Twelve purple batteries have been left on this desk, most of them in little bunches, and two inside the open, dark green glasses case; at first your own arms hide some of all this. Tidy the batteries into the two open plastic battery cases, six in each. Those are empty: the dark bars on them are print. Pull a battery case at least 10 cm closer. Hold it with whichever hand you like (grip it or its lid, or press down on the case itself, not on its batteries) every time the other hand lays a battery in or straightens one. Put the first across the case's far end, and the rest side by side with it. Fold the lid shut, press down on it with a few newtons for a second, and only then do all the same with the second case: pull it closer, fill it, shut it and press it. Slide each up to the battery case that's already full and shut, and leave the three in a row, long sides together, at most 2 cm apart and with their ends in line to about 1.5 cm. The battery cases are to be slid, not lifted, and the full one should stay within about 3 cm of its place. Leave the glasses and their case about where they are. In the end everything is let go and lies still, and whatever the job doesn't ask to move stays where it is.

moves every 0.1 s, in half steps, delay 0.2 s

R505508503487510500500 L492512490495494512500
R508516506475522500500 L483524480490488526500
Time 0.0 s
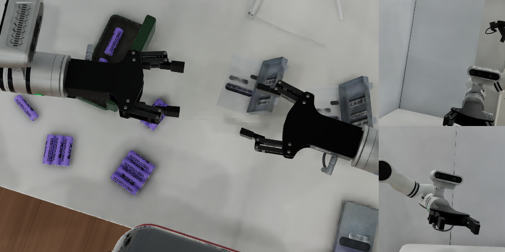C577 R517705302407509535535494594060e572670233 L493698307599505489490485402059e424672271

R507524502472526499500 L481532473489484531500
R506524500472526499500 L481532475491484530500
R507522502472526499500 L481530475491484530500e489516426
R507522502472524499500e485514440 L479530475489484531500e481510428
R509522503472524499474e496508442 L477530474490484528500
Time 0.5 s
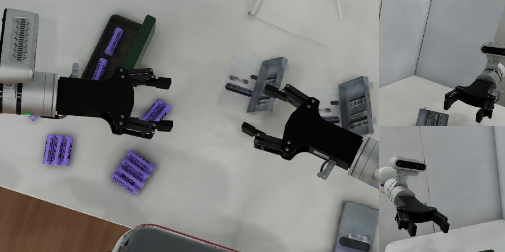C577 R519709303415519549552514584060e565678219 L489704302596528499506475403059e426679254

R516522503472526499474 L477530476491484530500
R514522504472526499483 L479530475489484531500
R509520503472526499500 L479530475489484531500e479496454
R509520503474526498500e504498461 L479530473489486531500e469492455
R509522503474524498500e516496465 L473530475489486531500
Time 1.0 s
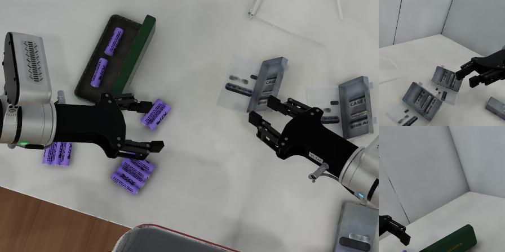C577 R522714305428534560569535563035e560680207 L483711296584553508528470409059e425680241

R518524503472524497500 L476530476489484531500
R516522505472524497500 L479528475489486531500
R508518504473524496500 L479526475489486531500e477492487
R508520504473524496500e515498499 L479526475491486530500e468490493
R508520504474522498500e525496507 L473530475492488532500
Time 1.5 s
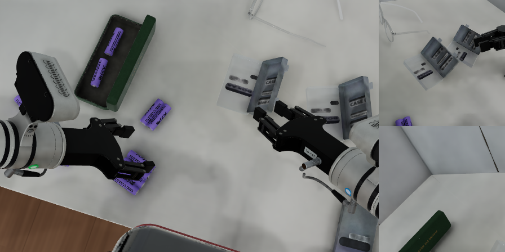C577 R524719306441550563580547538034e559680202 L478718291567574511547471416059e423680234

R516520503473522494500 L474528477490486533500
R512518505472522497500 L478526478489486531500e497500524
R504516505474520498500e506500538 L482524478491488530500e491500530
R508516506473522496500e514496542 L476526478492488532500
R510516505473520494500 L478524478491488530500
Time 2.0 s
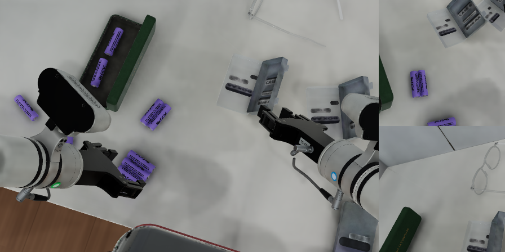C577 R527725306457569559585552501034e559680206 L472726283539591510567479429059e420679236

R504508505486512496500 L490512489495494516500e495498531
R499506504487510500500 L492512490495494516500e489496537
R504512501481516500500e529490537 L483516487494492521500
R503508503483514499500e538486538 L487514487495494518500
R507504502492504496500 L496508493497498509500e494496527
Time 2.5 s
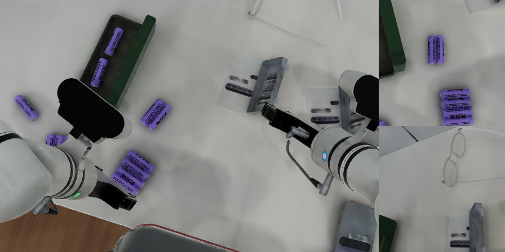C577 R529729307467580550584549476034e560679215 L467731279518598506577490438059e421679244

R504502501 L496508493496498508500e486492534
Re531490505 L490508495497498511500
Re542486505 L494508494497496511500
R504500501 L496508493497496509500e499494530
L495508491496496508500e490490535
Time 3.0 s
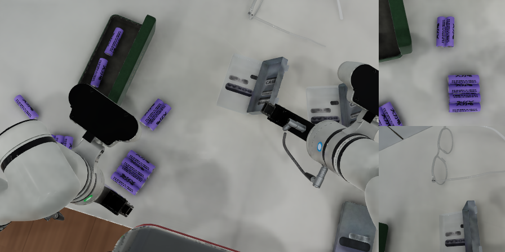C577 R529730307470583547583547470034e567677219 L465734277507600503581496441059e421679250

Re534486508 L490506495497498509500
Re543482509 L495504497498500507500
R504500501
Le492494515
Le492494513
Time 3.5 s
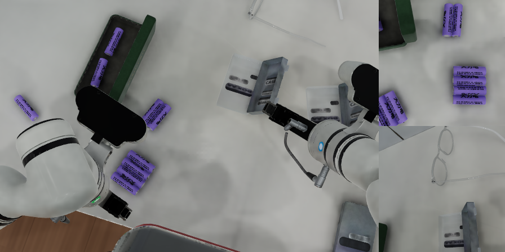C577 R530730307470583547583547470034e572675220 L463735275500600500583500444059e422678255

hold
hold
hold
hold
hold
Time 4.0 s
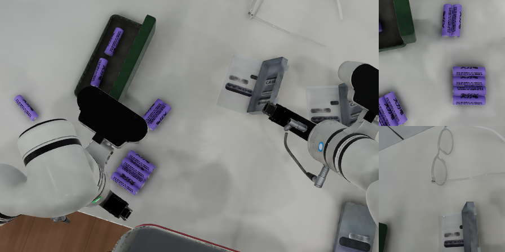C577 R530730307470583547583547470034e573675221 L463735275500600500582500443059e421677256

hold
hold
R494518508 L511524515
R490538514 L523546531500502500500
R489534510 L520540529
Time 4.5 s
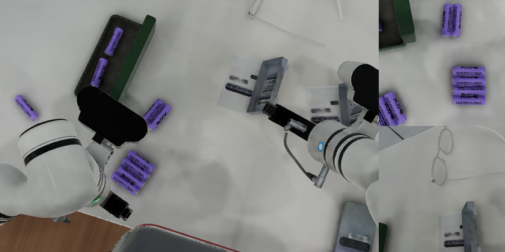C577 R530731307470583547583547470034e574674221 L464736275500600500583500444059e421677257

R489528512e510492511 L518544524e493488530
R490528514e514490517 L520556523500502500500e493488530
R496524514 L508548518
R494518513 L504534507
R494510506500498500472 L503516501500500500482
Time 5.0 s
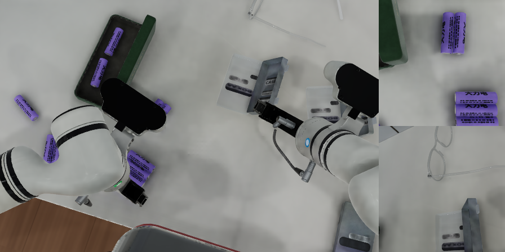C577 R527739310470583547583547470034e573674223 L468749282500600500582500443059e421675261

R496502501500498500472e508494506 L501504497500500500482
R498500501500500500483e509496503 L502500499500500500489
L502500499500500500493e496496506
L502500499499500498493
L500500500499502498493
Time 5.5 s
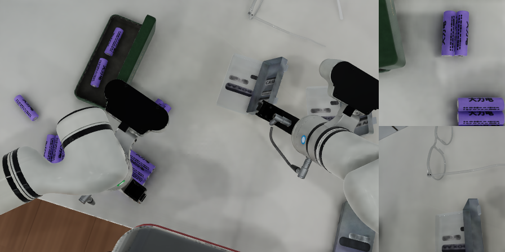C577 R526741312470583547583547470009e574673225 L469752282499600500582500442049e421676261

L507472502501494497490
R500498500 L514442504501486496490
L513456502501492496490
R497500484500498500500e518494492 L533480512503488495490
R494500468e523494480 L554486524502478493490e533494529
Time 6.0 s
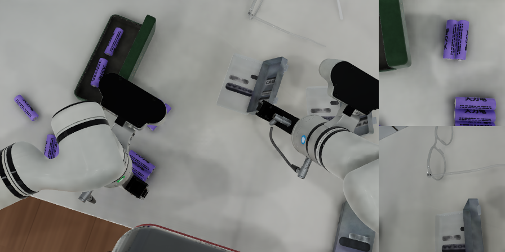C577 R526741312470583547583547471009e574673225 L470746283501600500585499447049e421675263

R497500465500496500500 L559484527503480491490e530490534
R497500459 L558486530503480491490
R494502449500496500500 L562488530501474491490
R494504449 L562490528501478491490
R497504453500496500500 L561490526502484493490e531482536
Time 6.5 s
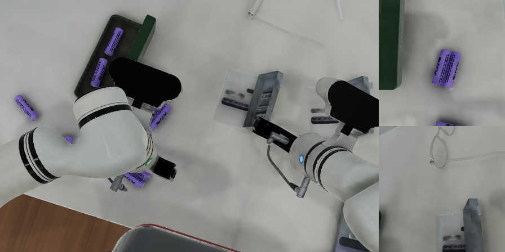C577 R524740304468583546584547473009e577673219 L482742289507600503593495465049e429674268

R495502451 L564488530503484495490e534476546
R495502451497496499500 L564486534504488494490
R492502442497496499500 L538492519503494495490
R490502438500496500500 L514496504
R495504453 Le488480529
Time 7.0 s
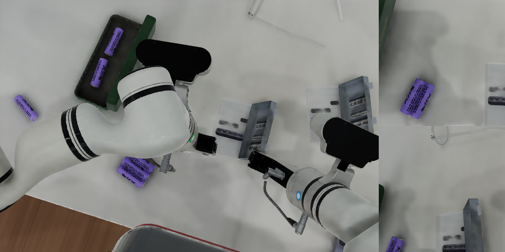C577 R522740291467583545585547477009e578674209 L497740296512599506597490479049e438671275

R499502465500498500500 Le486476534
R495500466 L500498506
R495502466498496501500
R498500473
R498500480 Le492480526
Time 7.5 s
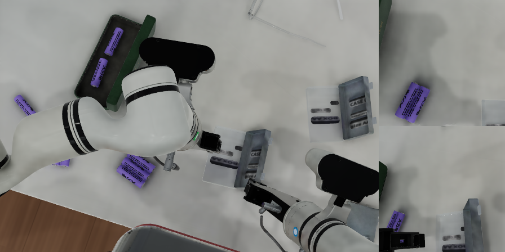C577 R520741280465583544586547479009e579673200 L498739297512599507597489479049e437669278

R496500482 Le490476528
R497500484 L497498505
R498500486500498500500
R498500486
R498500486e492500482
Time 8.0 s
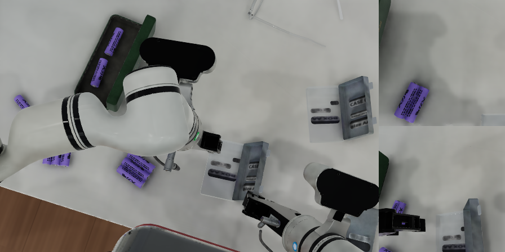C577 R520741276465583543586547480009e579673196 L498739297512599507597489479049e436666281

R498500486e489502480 Le496482520
R498500492 Le497484518
hold
hold
hold
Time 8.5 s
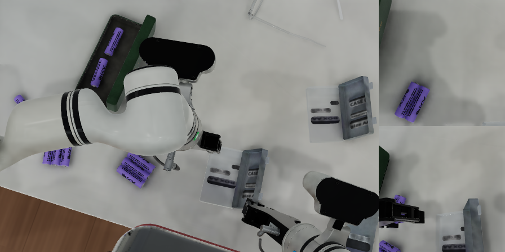C577 R520741273465583543586547481009e578672193 L498739297512599507597489479049e436665283

hold
hold
hold
hold
hold
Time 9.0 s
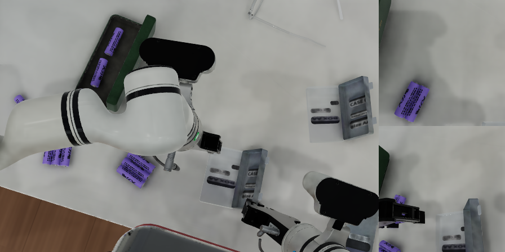C577 R519741273465583543586547480009e578672193 L498739296512599507597489479049e436665283

L521508493
L542516488500502500490
L558520483
L556522486500504500490
L545528490e540488506
L534534493e530488507
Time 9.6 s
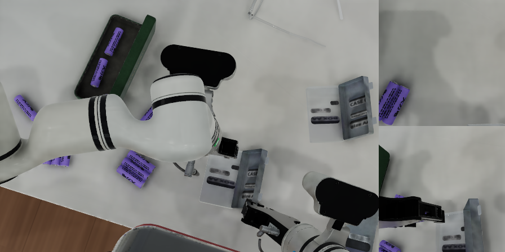C577 R519741273465583543586547481009e578672193 L504742295512599507597490479049e442665283

L515528499
L506520498
L503512497498500501514
L501506497498500501505e502494508
Le501492508
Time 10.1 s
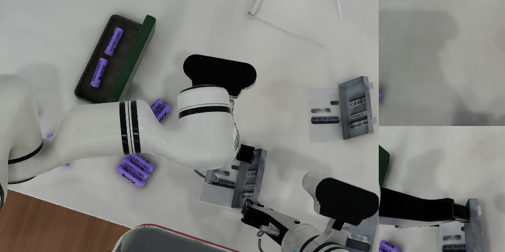C577 R519741273465583543586547481009e578672193 L511749294512599506597490478050e448663283

hold
hold
hold
L490500501
L482498504
L473478507
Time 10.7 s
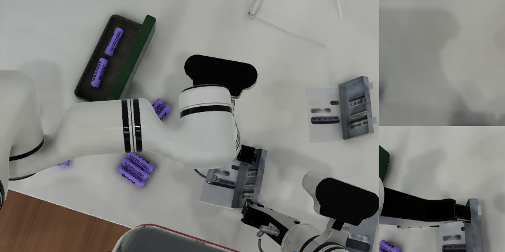C577 R519741273465583543586547481009e578672193 L511749294512599506597489478054e448662284

L468460506
L453460498501506502505e456478527
L437470489499514504505e449478523
L439478488500514506500
L440488484500514506500
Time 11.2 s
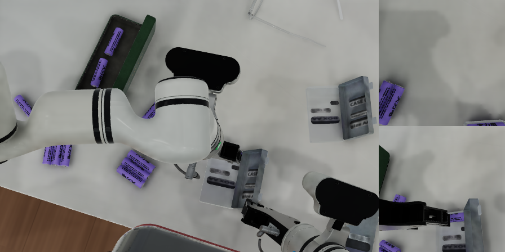C577 R519741273465583543586547481009e578672193 L505743294512599506596489476055e442660287

L435496475498518507500
L428500473498518507500
L430498472498518507500
L429498470498518507500
L436498472498516507500
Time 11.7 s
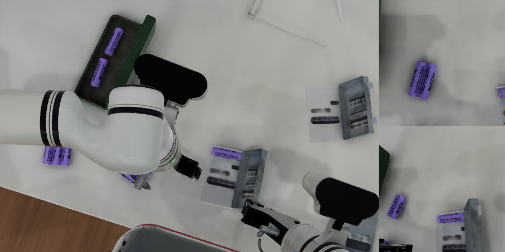C577 R519741273465583543586547481009e578672193 L489740288508600503592494461058e429658289

L456498483497510505500e471504488
L467498488499508504500e477506488
L467498488499508503500
L466500486499508503500
L472500490501506504500
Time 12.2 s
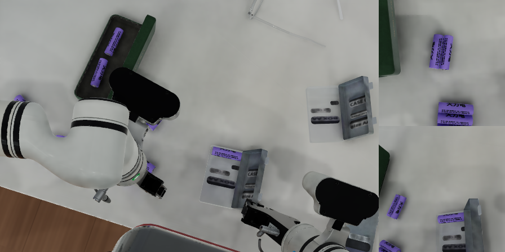C577 R519741273465583543586547481009e578672193 L476739283503600501586498450058e420658287

L480500492501506502500
L484498495501504502500
L484500495499504503500
L485500494
L485500494500502500500
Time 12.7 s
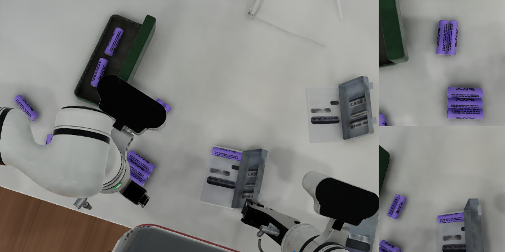C577 R519741273465583543586547481009e578672193 L469739280501600500583499444058e416656286

L487500494500504500500
L488500495
L493500498
hold
hold
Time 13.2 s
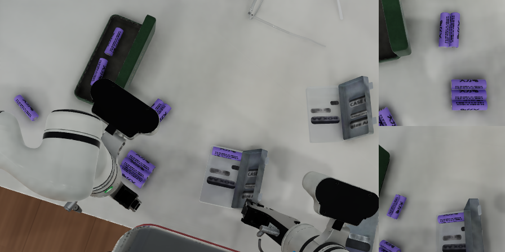C577 R519741273465583543586547481009e578672193 L467739278500600500582500442058e414656285

hold
L513520519
L526540536
L523528524
L517528513
L516542516
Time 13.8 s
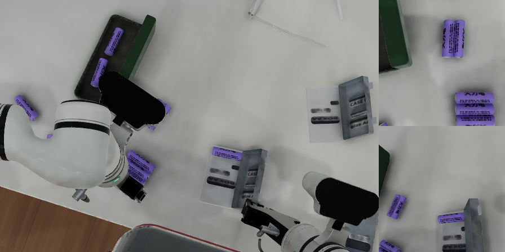C577 R519741273465583543586547481009e578672193 L469744283500600500582500442058e416657285

L512538511
L507528502
L501516497500502500483
L501506497501500502483
L504500499500500500489
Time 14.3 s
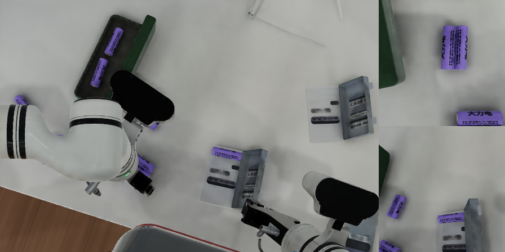C577 R519741273465583543586547481009e578672193 L471751286500600500581500442055e418659284

L502500499500500500493
L502500499500500500493
L499500498498500501493
L503476497
L508452498500496500490
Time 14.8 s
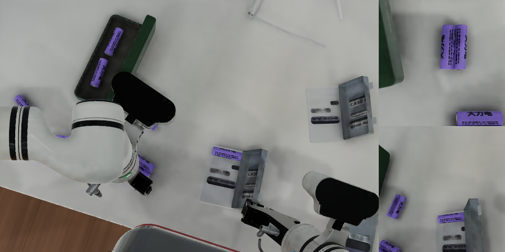C577 R519741273465583543586547481009e578672193 L471752285500600500581500442049e419660284

L535456510501488496490e518502505
L556472516498480494490e538512500
L556482509498484494490
L557488509498484494490
L565494512496480495490
